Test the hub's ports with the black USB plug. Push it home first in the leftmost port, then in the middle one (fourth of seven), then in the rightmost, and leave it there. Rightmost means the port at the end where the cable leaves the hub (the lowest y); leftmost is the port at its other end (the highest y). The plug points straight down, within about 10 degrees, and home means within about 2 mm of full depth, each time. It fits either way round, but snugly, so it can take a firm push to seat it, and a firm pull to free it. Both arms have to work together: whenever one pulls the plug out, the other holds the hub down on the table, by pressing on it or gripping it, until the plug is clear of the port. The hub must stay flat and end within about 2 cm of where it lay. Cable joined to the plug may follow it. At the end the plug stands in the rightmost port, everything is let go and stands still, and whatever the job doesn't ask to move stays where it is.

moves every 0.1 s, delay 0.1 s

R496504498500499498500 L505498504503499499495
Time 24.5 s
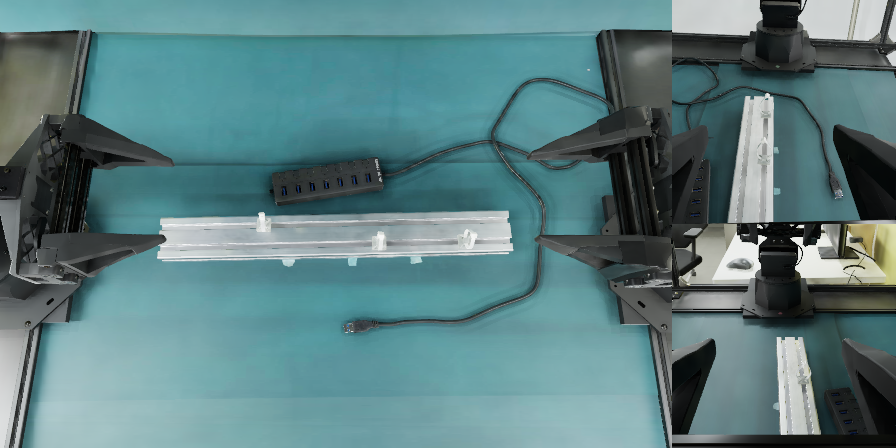C575 R544597281400499502502500600069 L458604284600507499499497400069

R491508496499499497500 L510495509507498499495
R485514492498498494494 L517494514511498499488
R481516489497497493494 L521490519513497498490
R479515488498497493493 L523490520514499498486
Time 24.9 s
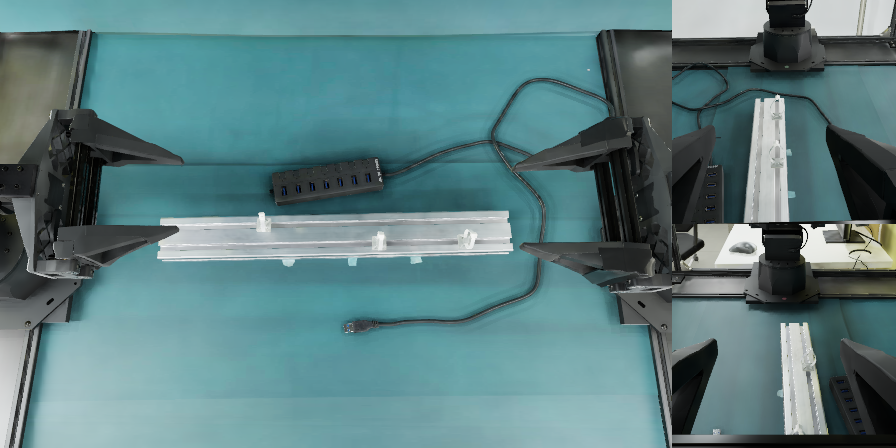C575 R541602280400505500500501600066 L461605287600507500500505400059

R478512488498497494500 L524492518514500499491
R478513488498497495494 L524497518514502500487
R479514487498497495500 L523500516513504501491
R479515487499498495494 L521505517511505503486
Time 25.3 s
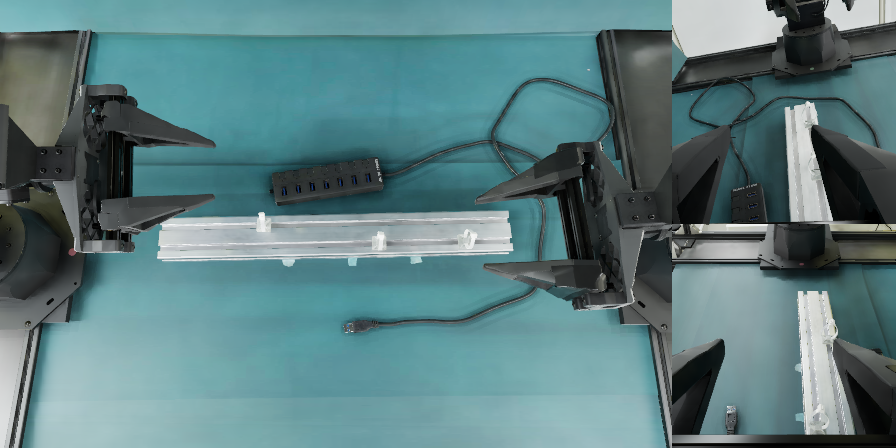C575 R535611276401515496497503600058 L469605292600508500498521402042

R480516486499498494500 L520507516510505504490
R481517485499498494494 L518512516509506505486
R482518486499498494500 L516515516507507506491
R482518486499498495494 L512519518505508507486
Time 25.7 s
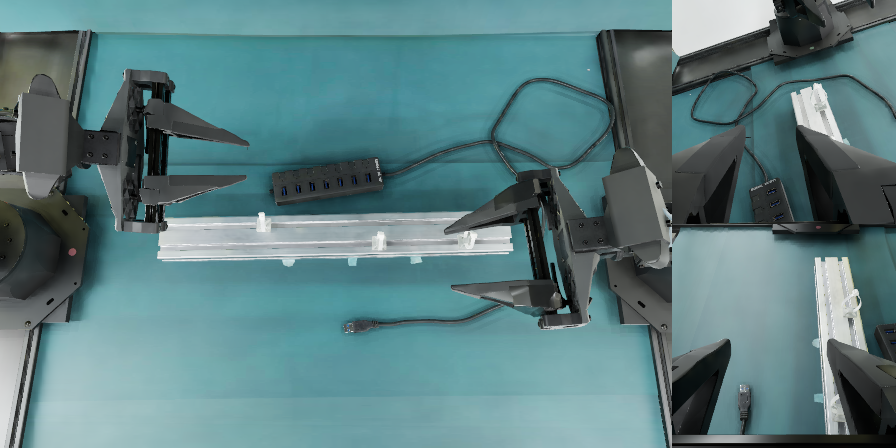C575 R529620271404526494495504600051 L475610297599515493489532406025

R483520485500498495500 L510522518505508508490
R484521485500498495494 L506525518503509509488
R485521484501498495495 L503527518502509510493
R486521485501498495495 L498530518500509511490
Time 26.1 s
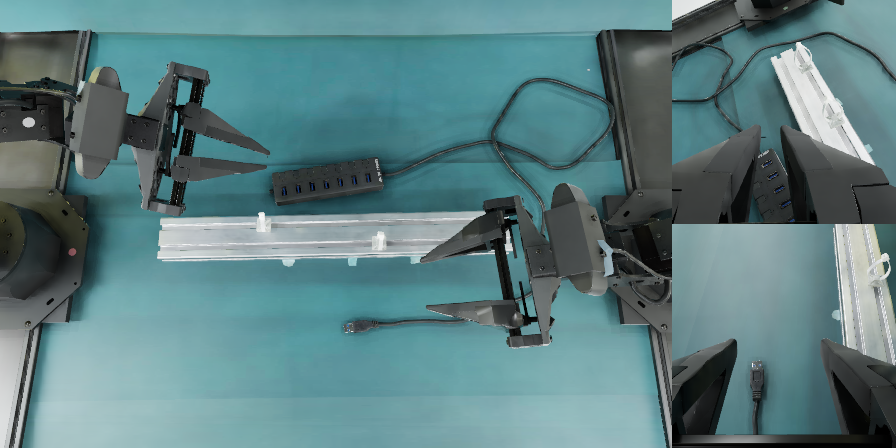C575 R524630267407536492493505600044 L478621302594528483474533409008

R487522485501499495500 L495531518499509512494
R491512490 L496519514499506507500
R491511490500499498500 L492519513498505508500
R491516489501499497500 L489523513496506510500
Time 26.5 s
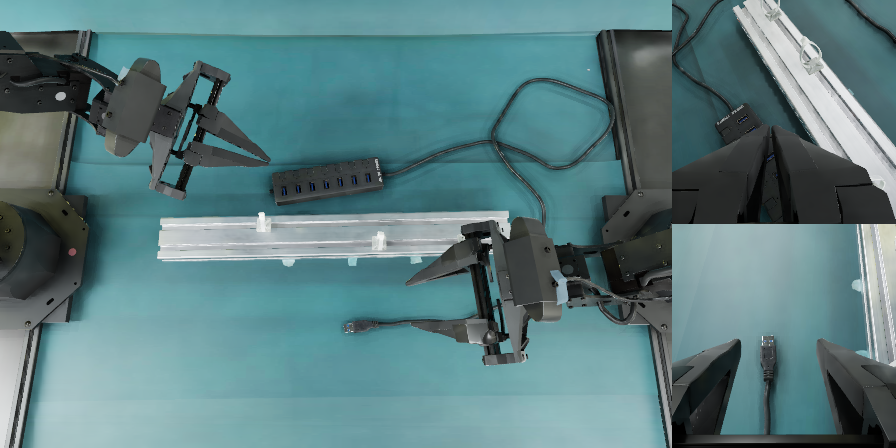C575 R522640263410543491492504600041 L476632306587541472460527413000

R492512490 L491519513497505508500
R493512489501499498500 L487520514496505508500
R494514490501499498500 L485520513496505509500
R494513490501499498500 L483520514496504509500
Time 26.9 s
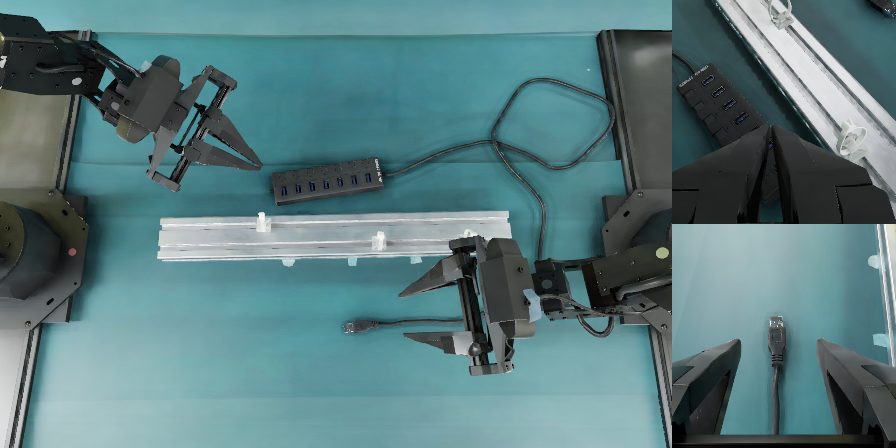C575 R521648260413549491491502600041 L472641308578549463449517415000

R494510492501499499500 L485516511496504508500
R494506493501499500500 L487511509496503506500
R495504494501499500500 L489508508497502505500
R495500494 L492506508498501503500
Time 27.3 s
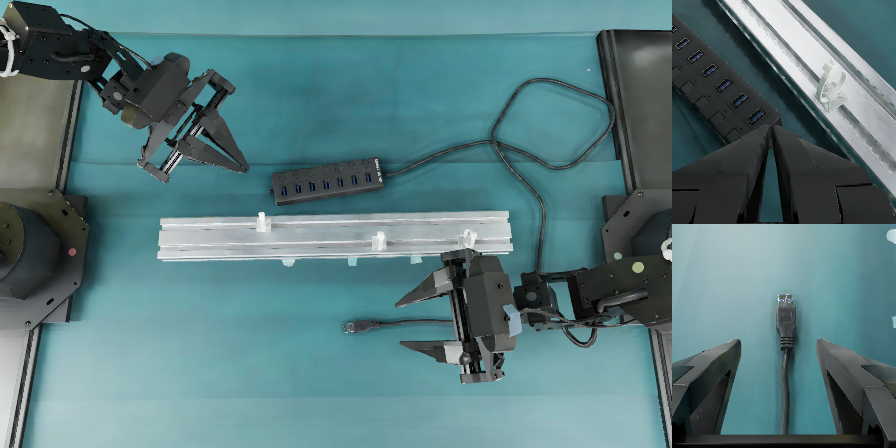C575 R520654258416553491490501599041 L466649311570555455443506418000

R495499495500500501500 L494503507499500502500
R495497495 L495502507499500502500
R495497495 L495501507499500502500
R495497496500500502500 L495501507499500502500
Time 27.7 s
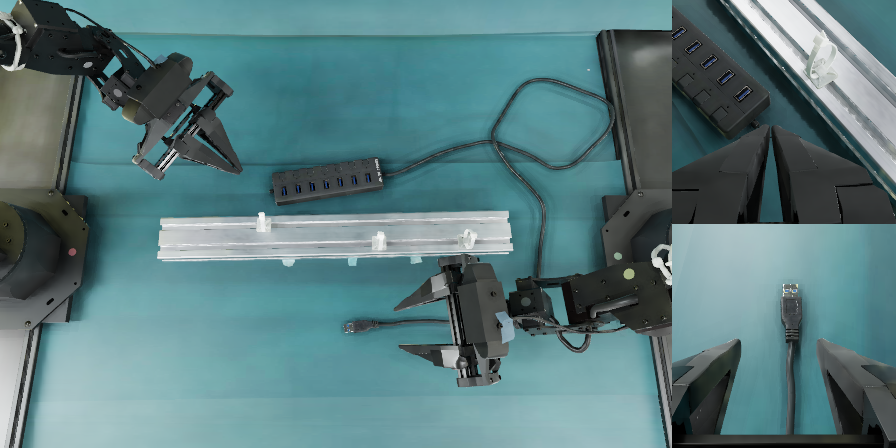C575 R520657257417555492490500599041 L464652311566557452440501420000

R495497496500499501500 L495501507499499501500
R495495496 L497499507
R496494496 L499498506
R496493497 L501496505
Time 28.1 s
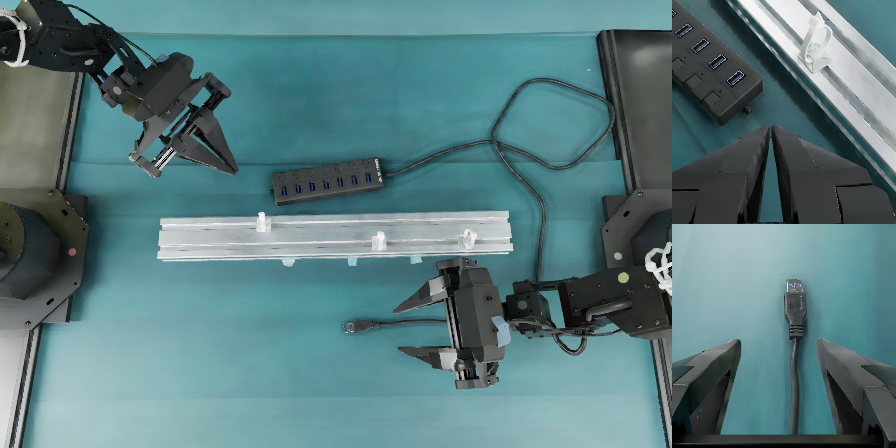C575 R520658256418556492489500599041 L462653312564558450440498420000

R496492498 L501496504
R496492497 L501495504
R496492498 L501495505
R496492498 L501496504
R496492498 L501496504
R496492498 L501495505
R496492498 L501495505
R496492497 L501495504
R496493498 L501495505
R496493498 L501495505
R496493498 L502495505
R497493498 L502495505
R497493498 L501495505
R497493498 L501495504
R497493498 L501495505
R497493498 L502495505
R497494498 L501494504
R497494498 L501495504
R498494498 L502495505
R498494498 L501495505
R498494498 L501495504
R498494499 L502494505
R498494499 L501495505
R498495499 L501495504
R498495499 L501495504
R498495499 L501495504
R498495499 L501495505
R498495499 L501495504
R491500501 L504499505
R485506503 L506502506
R482511506500500500494 L509503508
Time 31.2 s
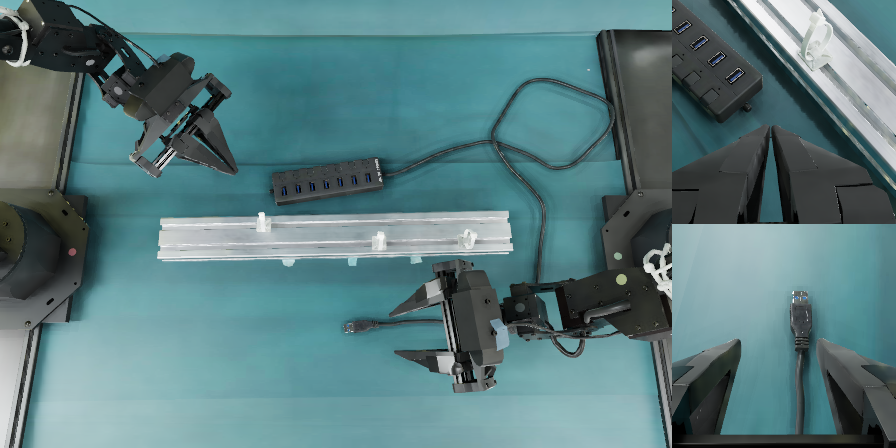C575 R518657255417554490488500599041 L462654312564558450440497420000

R483513508500500500494 L509502507502498499500
R486511507 L508501506502498499500
R491508505 L506498504502498498500
R493507505 L506498504501498498500
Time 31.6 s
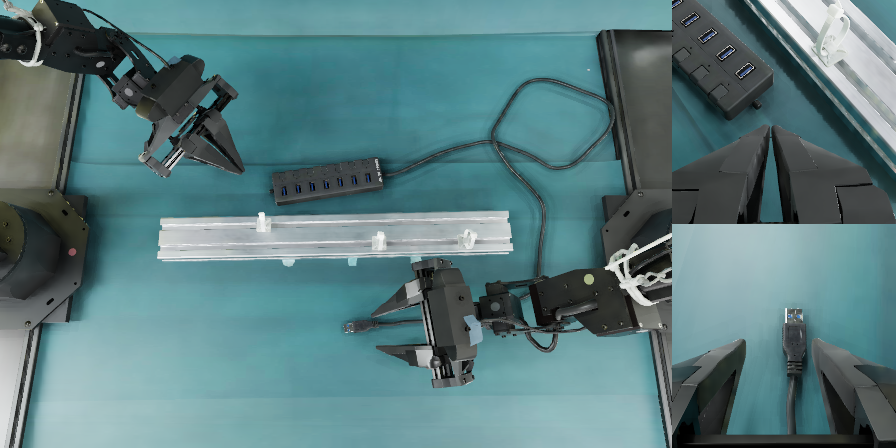C575 R513660256416554489487500599035 L464657313564559451441497419000

R493507504 L506498504
R493507506 L505498504
R493507506 L506497505502499498500
R492507506 L506498505502499498500
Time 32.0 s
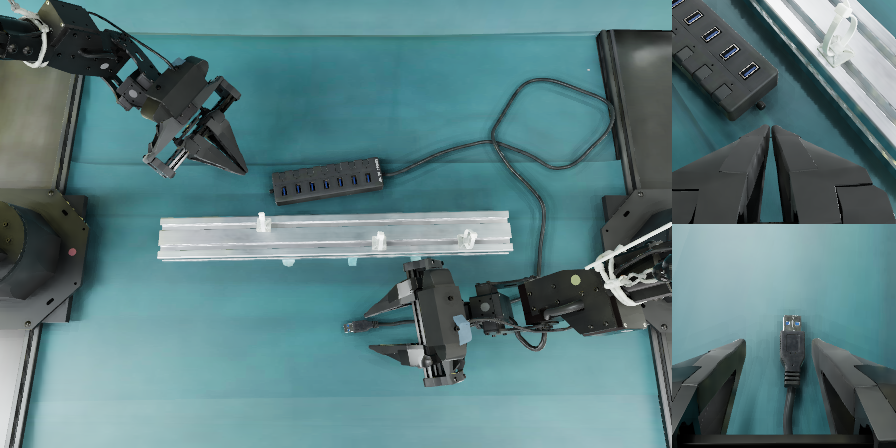C575 R511662256417554489486499599035 L465658314565559451442496419000

R493506505 L506498504502499498500
R496504505 L505496504502499498500
R498503505 L504495504502499498500
R499502505 L503495504502499498500
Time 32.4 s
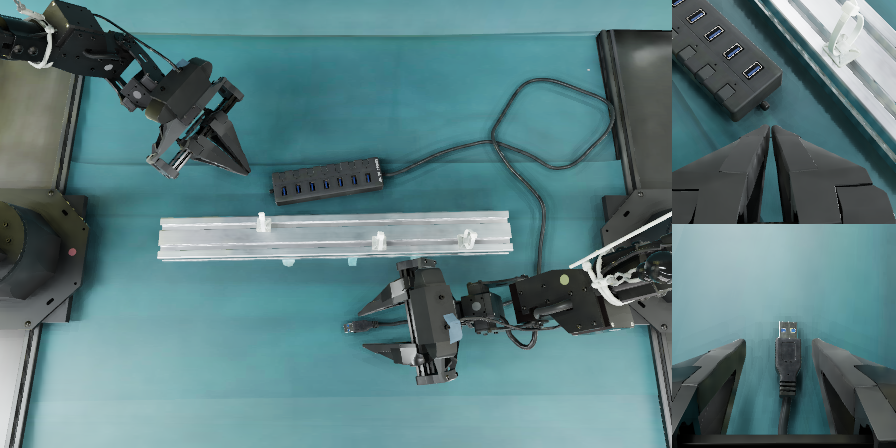C575 R509663257417554489486499599035 L465659314565559451442496419000

R499503504 L503495504502499498500
R499502504 L503495503
R500503504 L503495503
R500503504 L503495503
R500503504 L503495503
R500502504 L503495503
R500502504 L503495503
R500502504 L503495503
R500502504 L503495503
R500503504 L501495502
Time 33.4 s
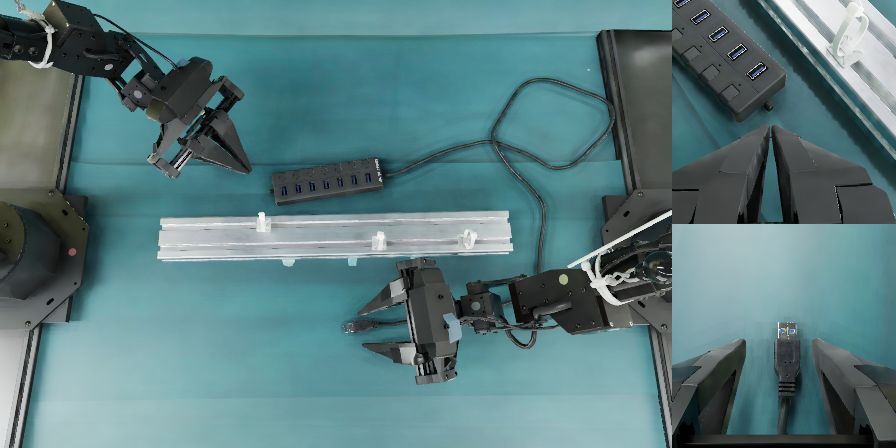C575 R509663257416554489487499599035 L466659314565559452443497418000

R500502503 L501496502
R500502502 L501497501
L500497501
L501497501
L501497501
L500497501
L500497501
L501498501
L500498500
L501497501
L500498501
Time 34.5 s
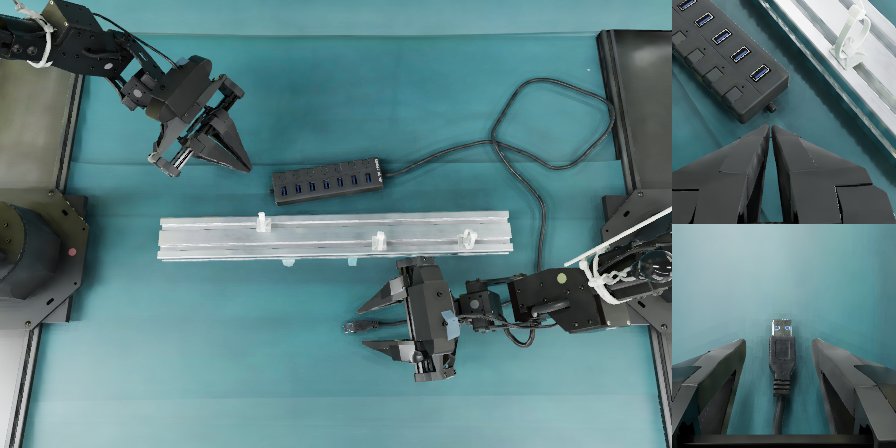C575 R509664258417554490488500599035 L466658315566559452443498418000

R499503501500500500492 L500497501
R498506501500500500492 L501497501
R498507501500500500495 L500498501
R498508500 L500498501
R498507500 L500498500
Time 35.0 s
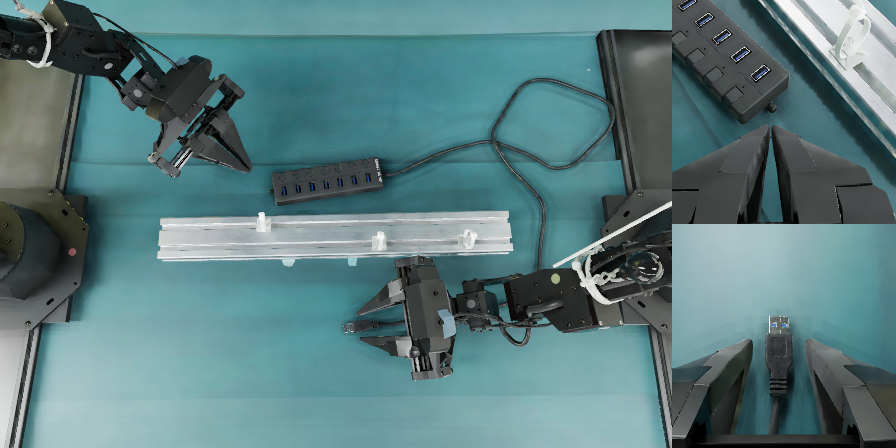C575 R508666258417554490488500599028 L466658315566559453443498418000

R497506500 L500498501
R498504500 L500498500
L500498501
R500500500500500500473 L500498500
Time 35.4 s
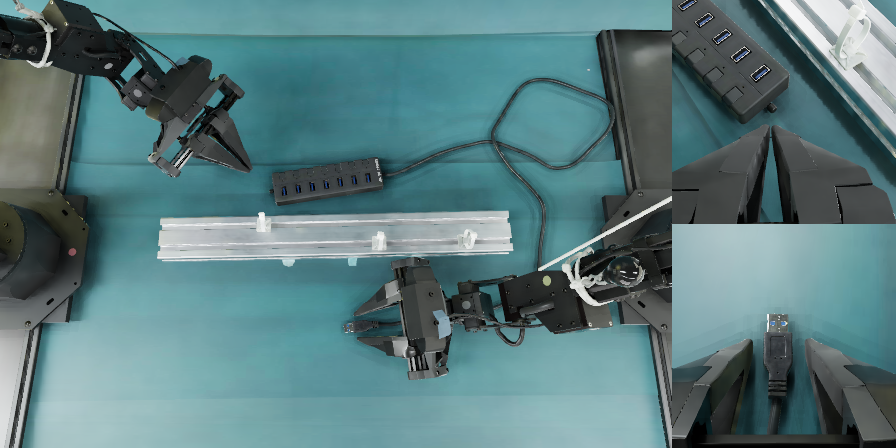C575 R507668258417554490488500599027 L466658315566559453443498418000

R500500500501500500473 L500498500
R501501500501500499486 L500498501
R501501499500500499487 L500497501
R501500499500499500487 L500498500
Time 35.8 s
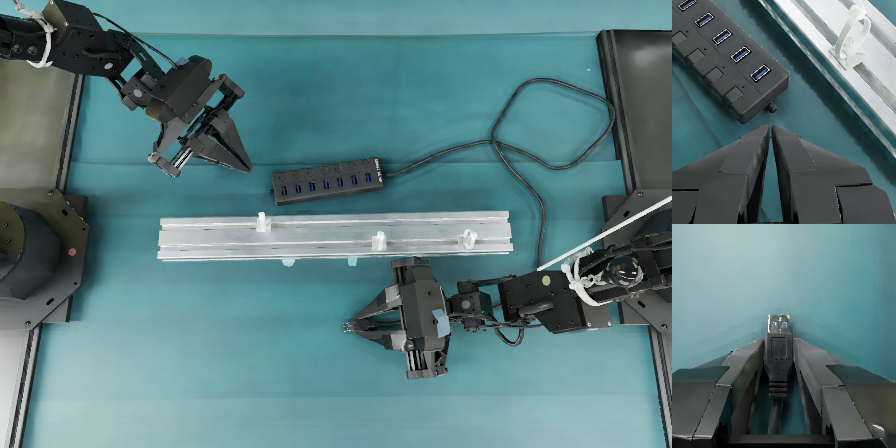C575 R507668259416554491489500599014 L466658315566559453443498418000

L500498501
L500498500
L500498500
L500498501
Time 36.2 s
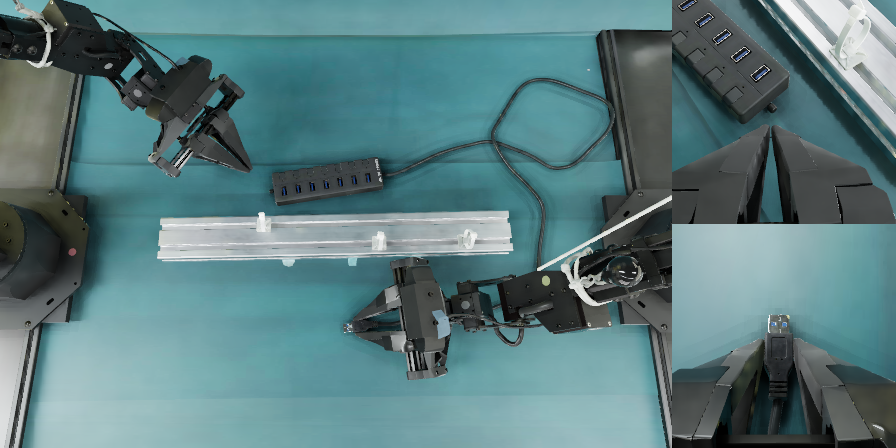C575 R507668258416554490488500599014 L466658315566559453443498418000

L500498500
L500498500
L500498500
L500498500
L500498501
L500498501
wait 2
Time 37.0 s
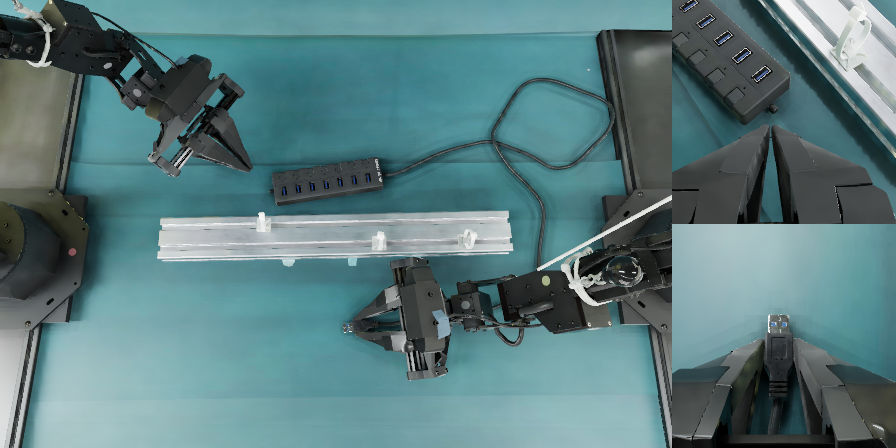C575 R507668258416554490488500599014 L466658315566559453443499418000

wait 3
R500486500499501501490
R500470500497501503490
R500458499494502503490
R499452499493503503490
R498456500488506499490
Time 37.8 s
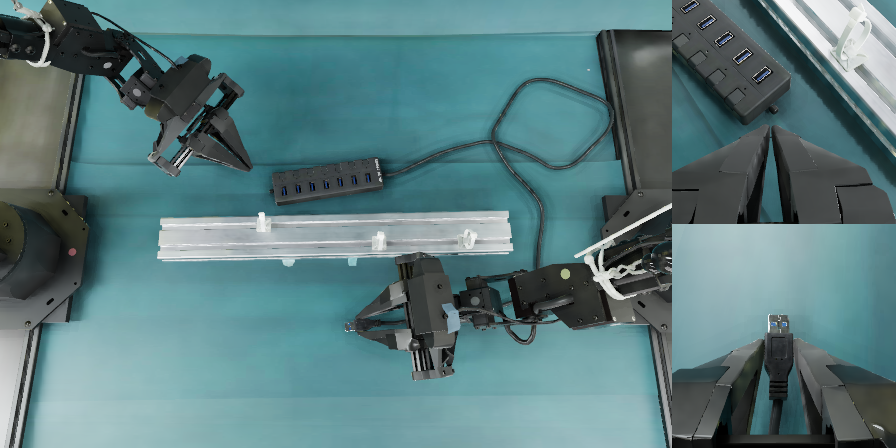C575 R507659258415552489490504599014 L466658315566558453443499418000

R499461500484508496490
R496465502483509491490
R493467502485508488490
R490472505486509487490
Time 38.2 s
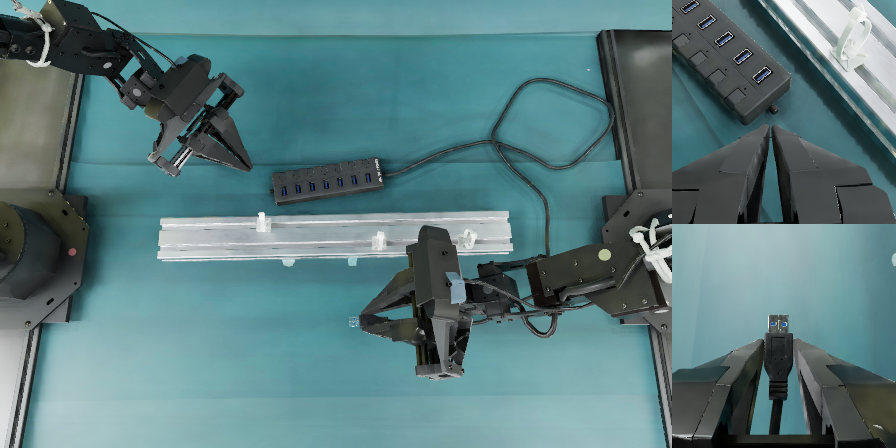C575 R509648259419558488501522598014 L466658315566558453443499418000

R489475506487509487490
R487479509487511488490
R486481510487512488490
R485484513487513490490
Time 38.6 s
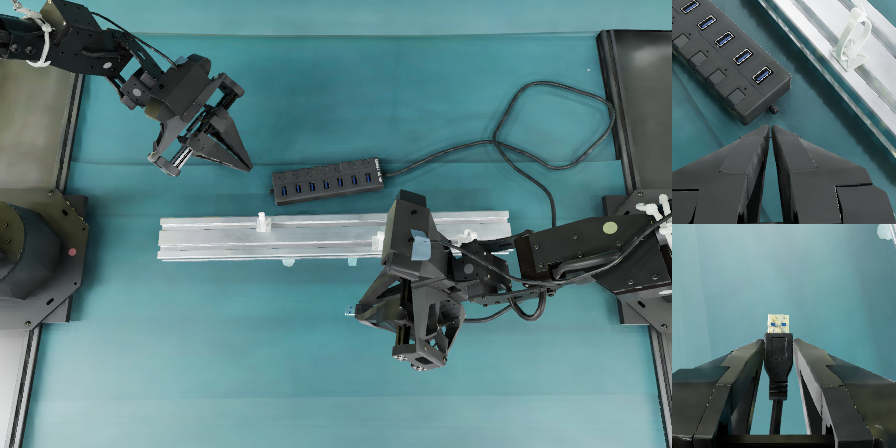C575 R507643262430570487520536591014 L466657315566558453443499418000

R484486514487514492490
R482490516487516494490
R481492516487517495490
R481493517488517496490
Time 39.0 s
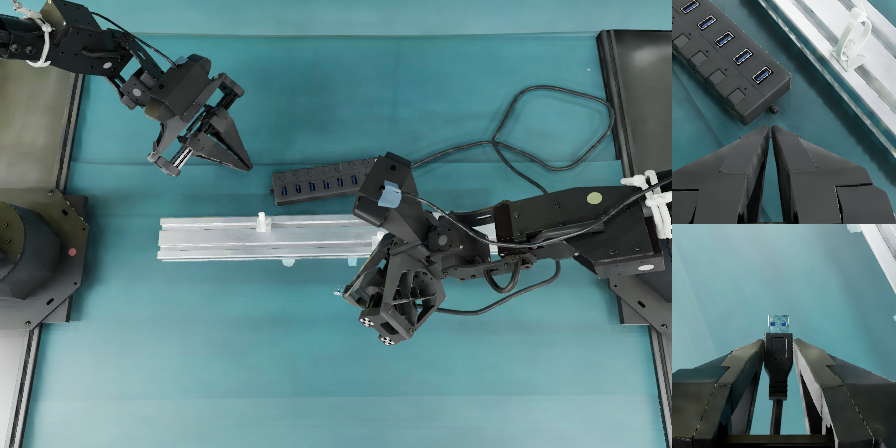C575 R503640267436576489541547578014 L466657315566558453443499418000

R480493519488517497490
R479493520488517498490
R479494521488517498490
R478494522488517499490
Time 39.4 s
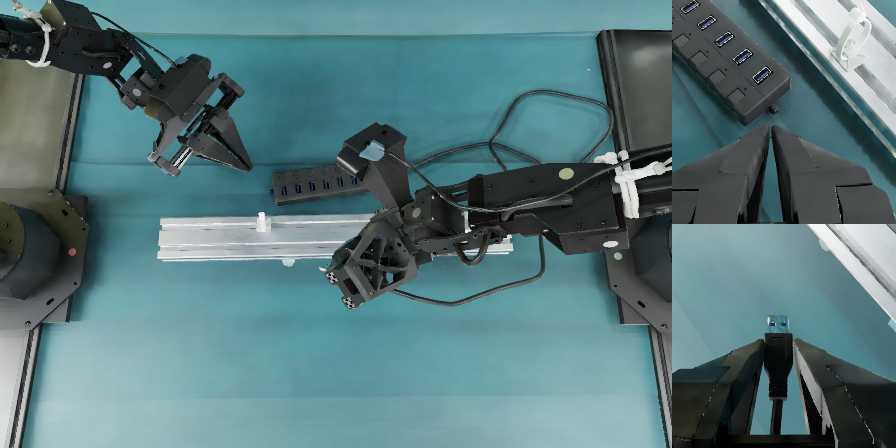C575 R498640274438578491560555558014 L466657315566558453443499418000

R478493522488518499490
R478493522487518499490
R478493522487517500490
R478493523487518500490
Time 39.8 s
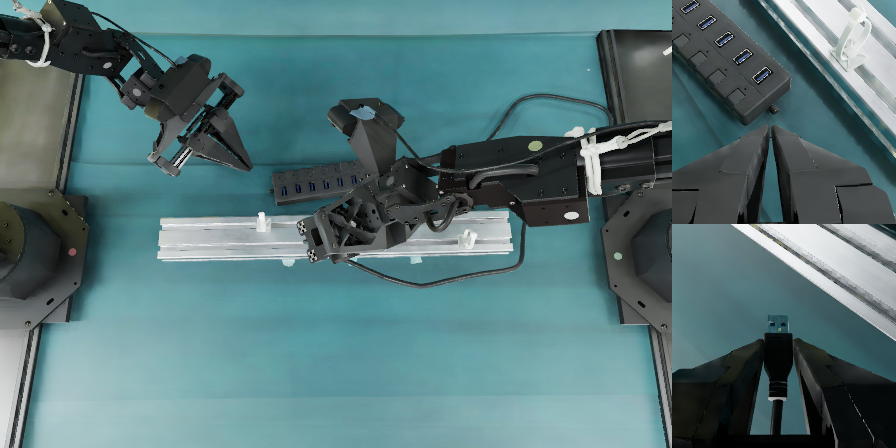C575 R493640282439579494573560533014 L466657315566558453443499418000

R478494523488518500490
R478493523488517500490
R478492522488517501490
R479492522487517501490
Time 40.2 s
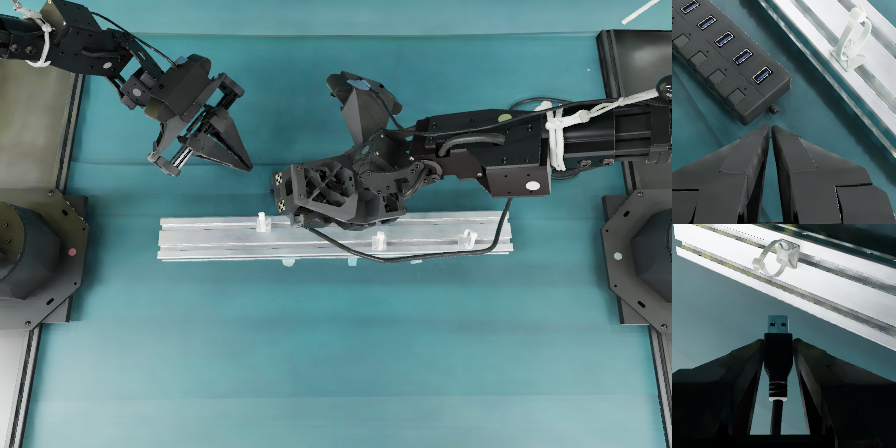C575 R487640290439579496579561505014 L466657315566558453443499418000

R480493521487517501490
R480492520487517501490
R481492519487517501490
R482492517487516501490
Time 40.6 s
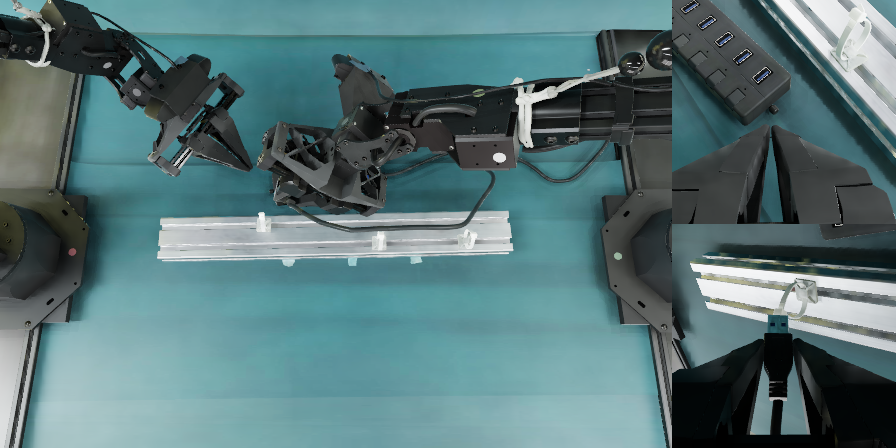C575 R482640298439579496578559477014 L466657315566558453443499418000

R483492516487516501490
R484491516486516501490
R485491515486516501490
R486491512486516501490
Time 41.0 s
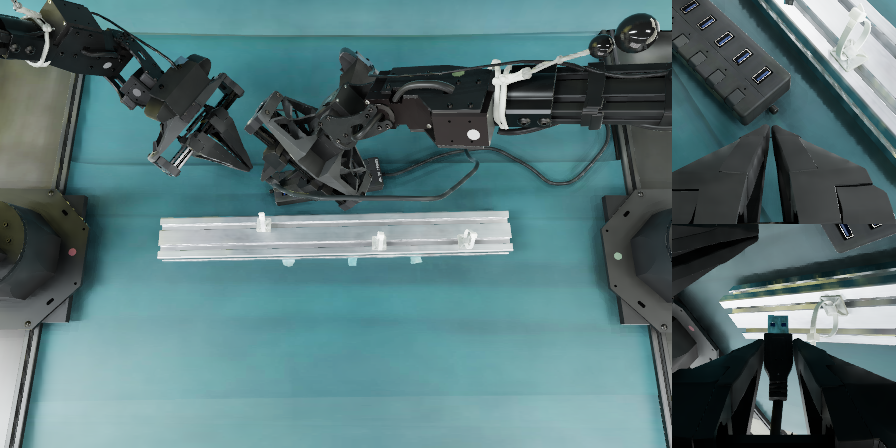C575 R478640303439579496570551450014 L466657315566558453443499418000

R487491510486516501490
R489490507486516500490
R490490506486515500490
R492492504486515500490
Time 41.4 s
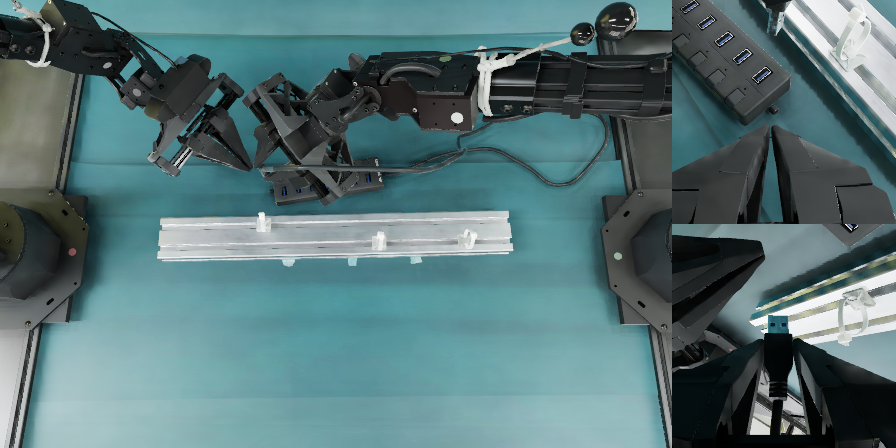C575 R476640307440580495557539428014 L466657315566558453443499418000

R494495503486516500490
R497499501487516499490
R498502500487516498490
R501508501487516497490
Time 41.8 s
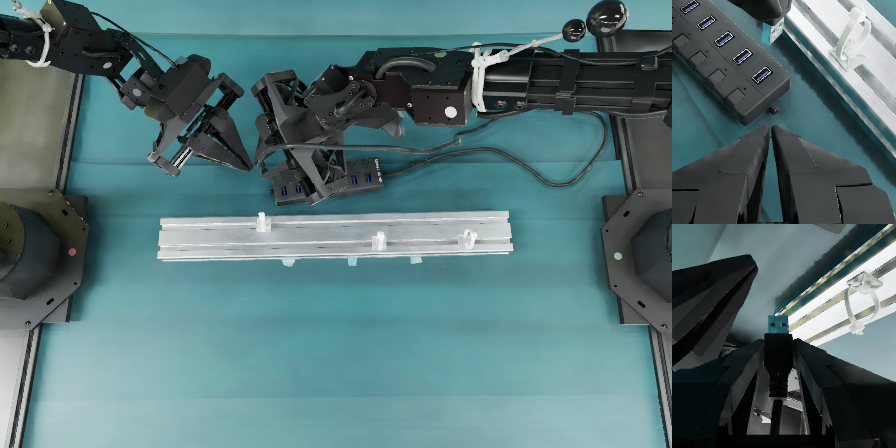C575 R475641308441580494541523412014 L466657315566558453443499418000

R503513500488514496490
R503510501492510497490
R502509500494507497490
R502508500495506497490
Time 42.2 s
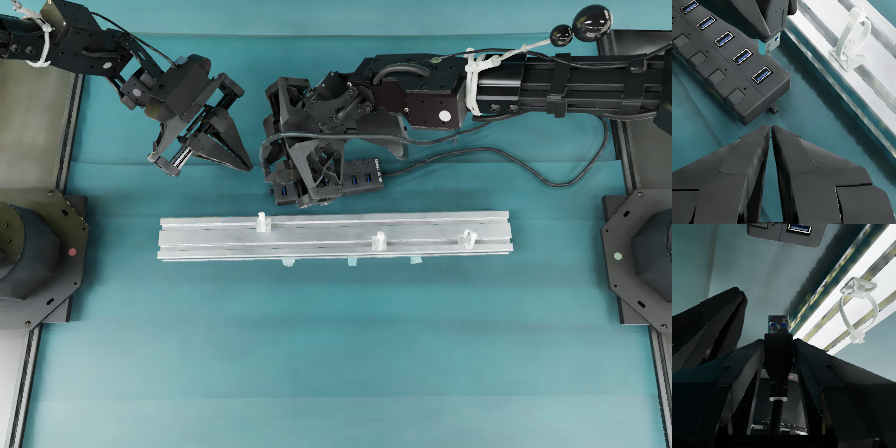C575 R477646308443582493526510404014 L466657315566558453443499418000

R502509500495505497490
R503507500496504498490
R502504500497502498490
R501504500498502499490
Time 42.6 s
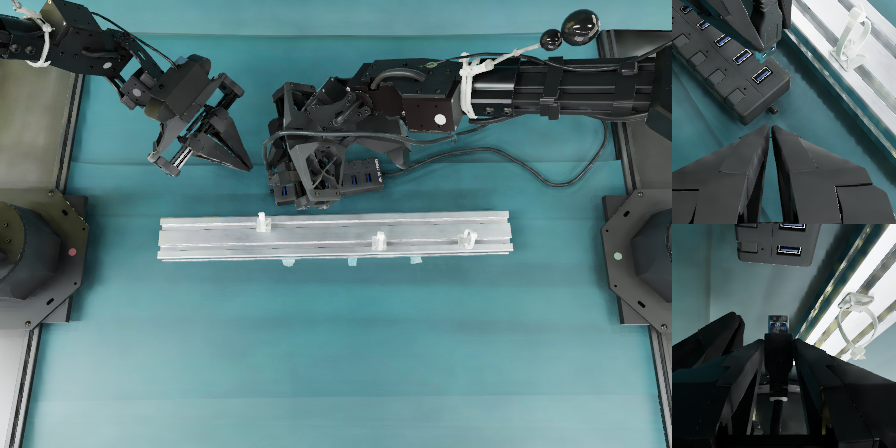C575 R478649308446584493520505402014 L466657315566558453443499418000

R501505499497502498490
R502506500497502498490
R501504500
hold
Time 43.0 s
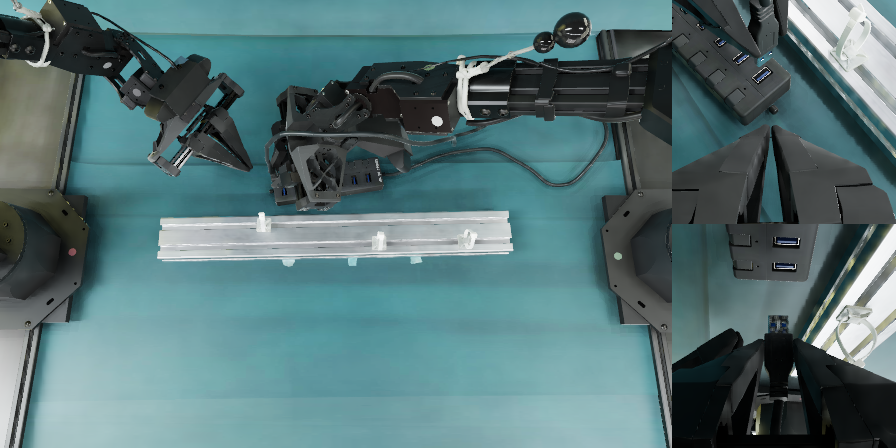C575 R478651308447585492518502402014 L466657315566558453443499418000

hold
R499498499
R499498499
R499498500
R499498500
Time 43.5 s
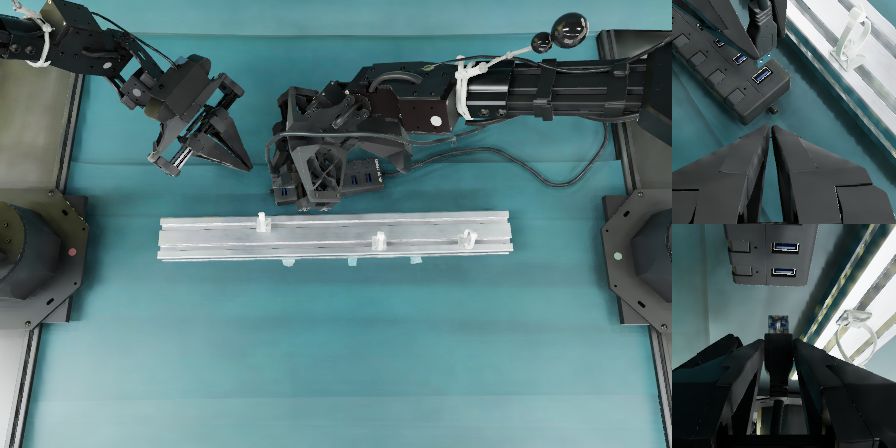C575 R479652308448585492518501402014 L466657315566558453443499418000

R499498500
R499498500
R499498500
R499498500
R499498501
R498497500
R499498500
R499498500
R499498500
R498498500
R499498500
R498498500
R501502497500503501490 L501500500
R503506495499504501490 L502501499
R504507493499504501490 L503501500
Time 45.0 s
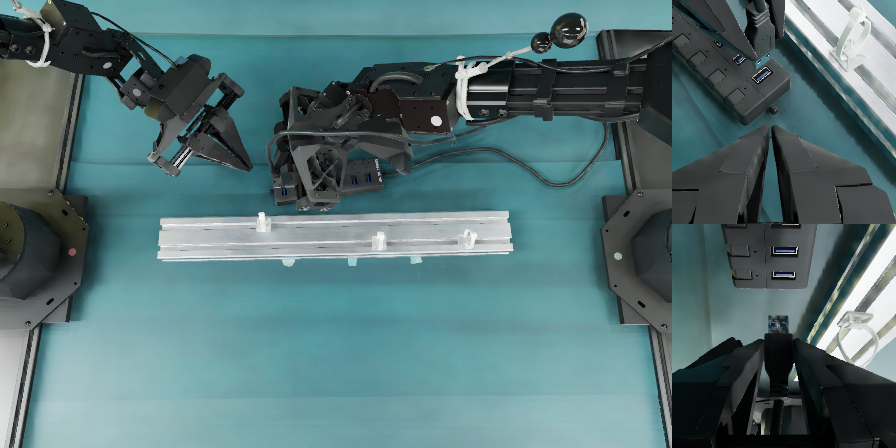C575 R479653309448585492515500401014 L466657315566558453443499418000

R502502493 L504502498
R500498494 L505503498
R500498495 L505504498
R501500497 L505504498
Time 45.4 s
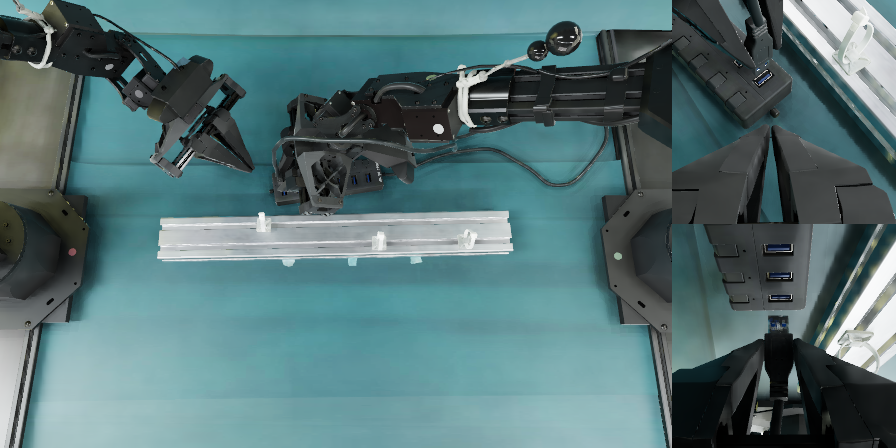C575 R480655308447585493512499401014 L467658314566558453443499418000

R501500497 L505503499
R502502498 L505503499
R502503499 L505503500
R501502499 L505502500
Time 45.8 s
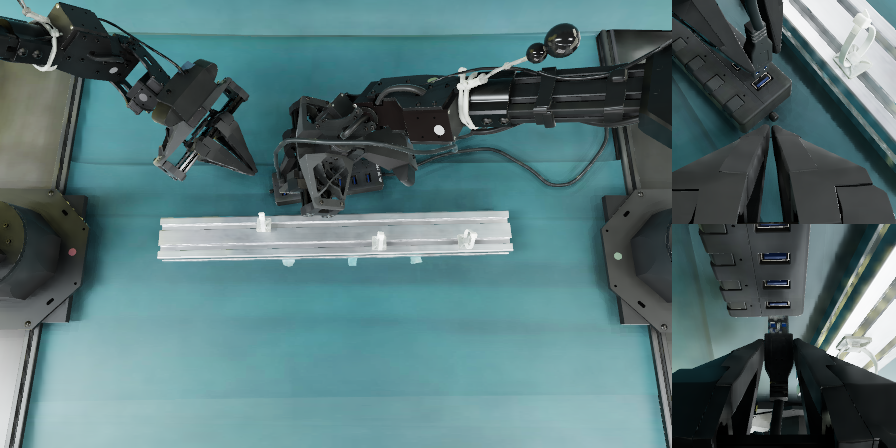C575 R480656308447584493512499401014 L468659314566558453443498418000

L504501500
L503501500
R501501498 L503501501
L503501501
L503501501
L502501501
L502501501
hold
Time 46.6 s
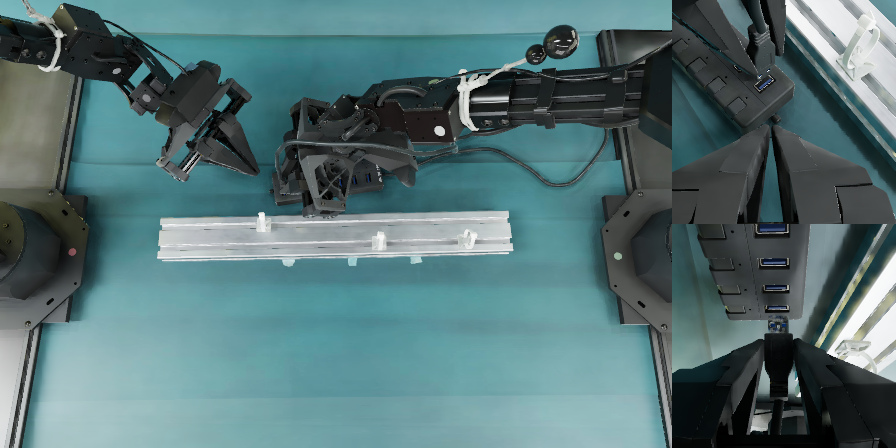C575 R481657308447584493512500401014 L469659314566558453443498418000

hold
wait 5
R501501500 L504501500
R502503499 L508502500
R501505499 L510503500
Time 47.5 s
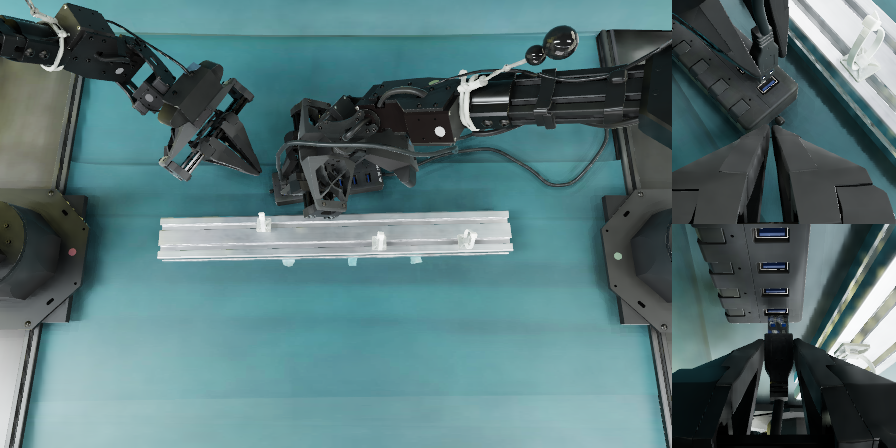C575 R481658308447584493513500401014 L470660314566558453443499418000

R500504499 L511503500
R500504499 L511503501
R500505499 L511504500
R500507499 L511503501
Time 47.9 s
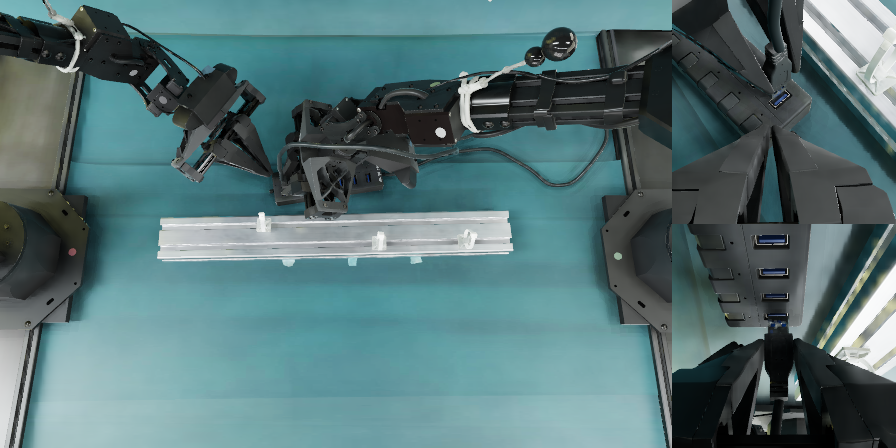C575 R481658308446584493513500401014 L474661314566559453442499418000

R500509499 L511503501
R500513499 L508504500
R500516500 L505506499
R503521499 L501507498
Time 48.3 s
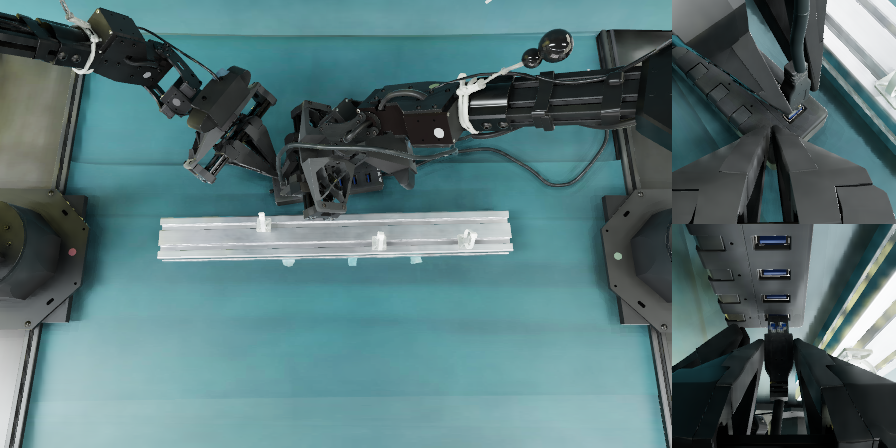C575 R480659308445583493512500401014 L477662314566559453442499418000

R506522499 L500505499
R507521499 L499504500
R507519499499500497490 L497505499
R507518498499500496490 L495507497
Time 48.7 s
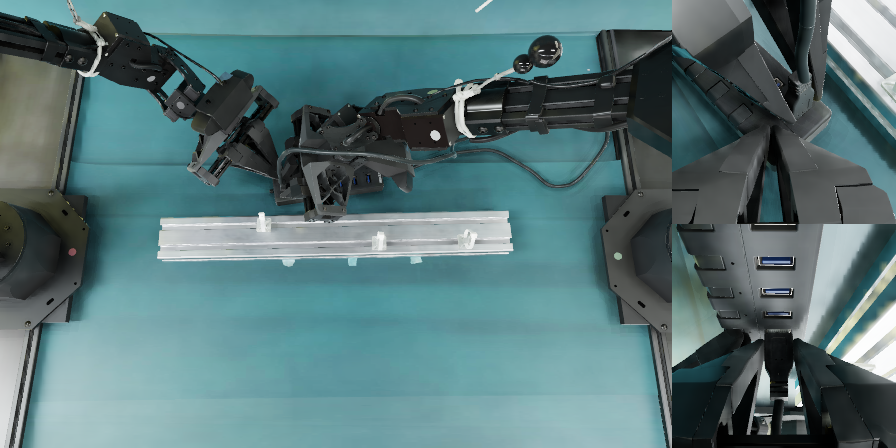C575 R480661308444582494513501401014 L477664314566558453443499418000

R506515497499500496490 L493508497
R506512498499500496490 L492509497
R505510499499500496490 L491510496
R504507499499500496490 L491510495
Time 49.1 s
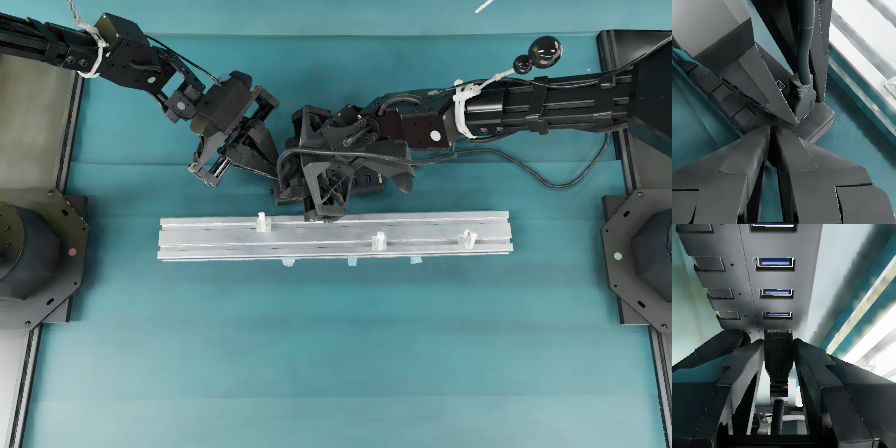C575 R480661308444582494512501401014 L478664314568557454443501418000

R504507499499499496490 L491510496499500503500
R503507498499499497490 L490511496498500503500
R503507498499499497490 L490510496499500503500
R503507498499500497490 L491510495499500503500
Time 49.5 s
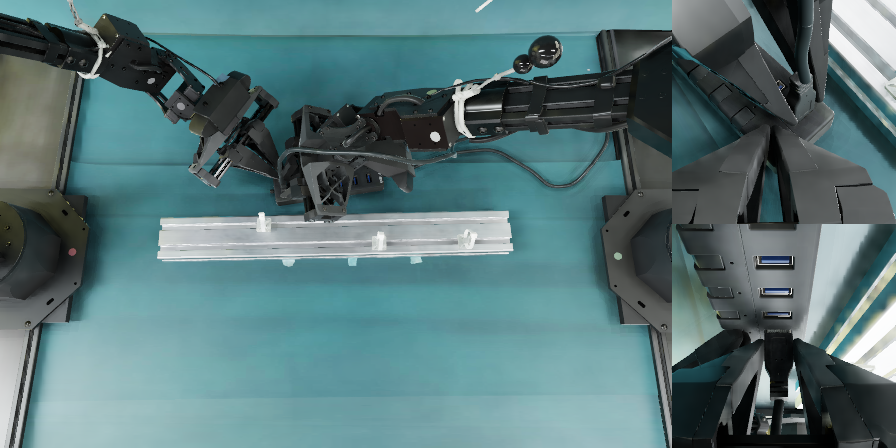C575 R480661308445583494513501401014 L478664314569556454443502418000

R503507498 L491510496499500504500
R503507498 L491510496499500504500
R503507499 L490510496499500504500
R503507499 L490510496499500504500
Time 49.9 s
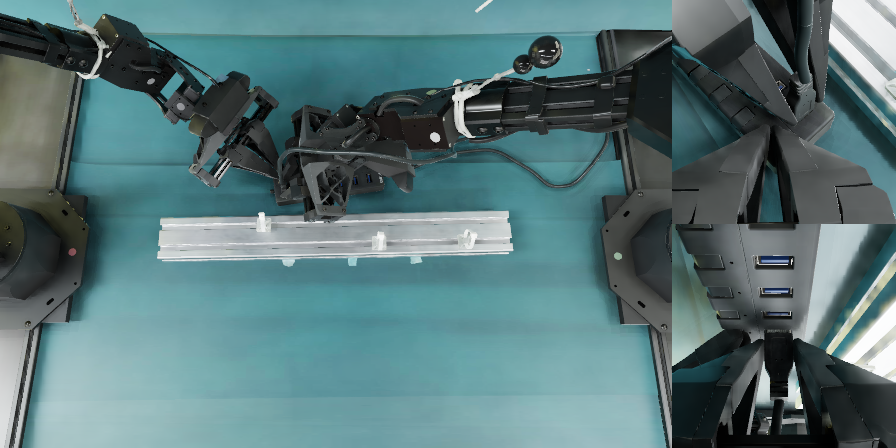C575 R480661308445583494513501401014 L478664314569556454443502418000

R503507499 L490510496498500504500
R503507499 L490510496498500504500
R503507499 L491510496499500504500
R503507499 L491510496499500504500
R503507498 L491510496499500504500
R503507498 L490510496498500504500
R499498500 L490511496498500504500
R495490502 L489512495499500504500
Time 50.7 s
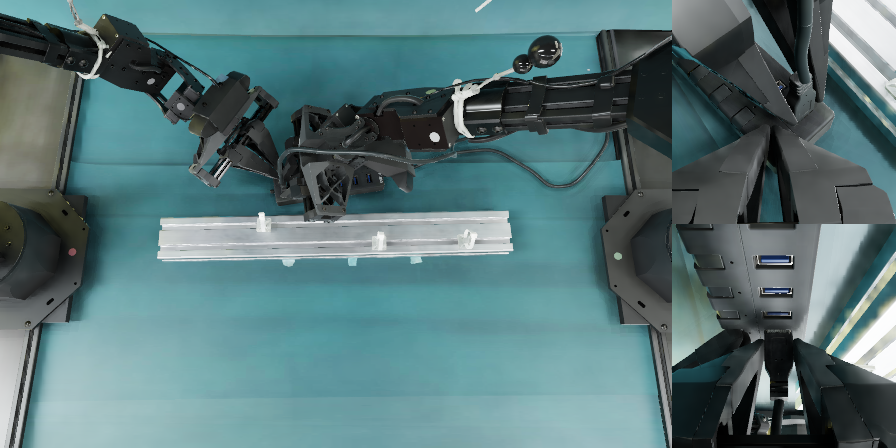C575 R480661308445584494513501401014 L478664314569556454443502418000

R491480502 L489512494499500504500
R488471503 L489512494499501504500
R488466503 L488512495499501504500
R489463503501500504490 L488512495499501505500
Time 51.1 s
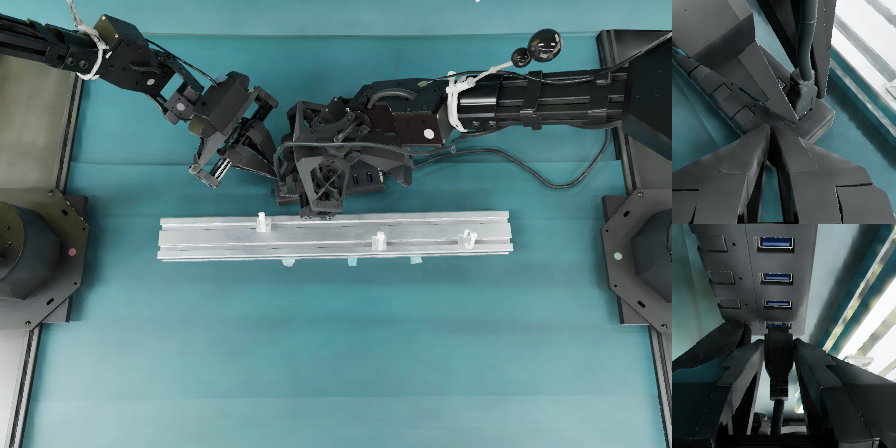C575 R480659308450587492513498401014 L478664314569555454443503418000

R491467503501500505490 L488512495499500505500
R492470502501500505490 L488512495499500505500
R505477502501500504490 L490511496499500505500
R516480502502499504490 L490510496499500505500
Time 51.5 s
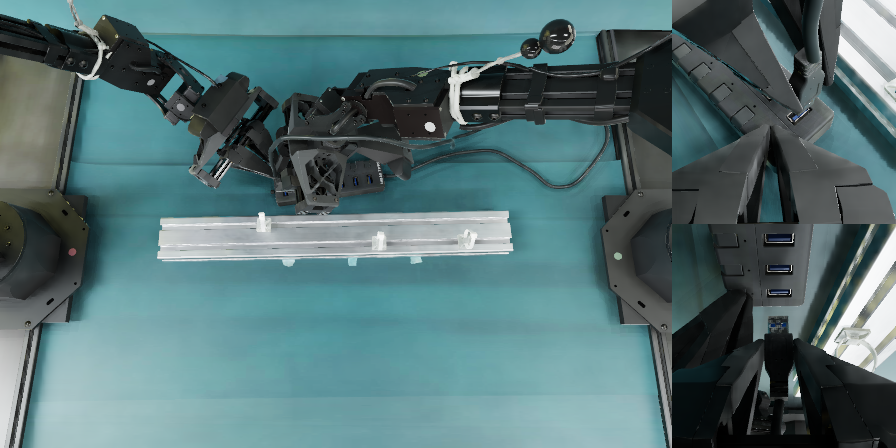C575 R480654308451587491514498401014 L478664314569556454443503418000

R529484502502499503490 L490510497499500505500
R536489503501500503490 L490510496499501505500
R525490502501501503490 L490510496499501504500
R518495503501502503490 L494499497499501504500
